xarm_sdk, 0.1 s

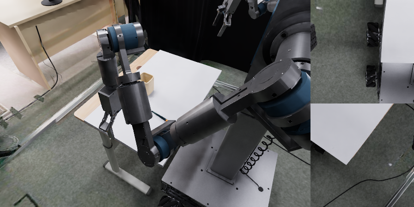R 338 -408 300, 23 3 -97, 59 -80 11, 93. L 415 399 257, 2 -1 -100, 0 -100 1, 92. Camera 87 703 856, 35 -58 -73, -86 -51 0
right.set_servo_cartesian([338.3, -408.4, 300.3, 173.3, -11.7, 37.5])
right.set_gripper_position(842)
left.set_servo_cartesian([415.5, 398.5, 257.3, 179.5, -1.1, 0.2])
left.set_gripper_position(840)

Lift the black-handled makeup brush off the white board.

left.set_servo_cartesian([416.5, 392.1, 252.7, 179.5, -1.1, 0.2])
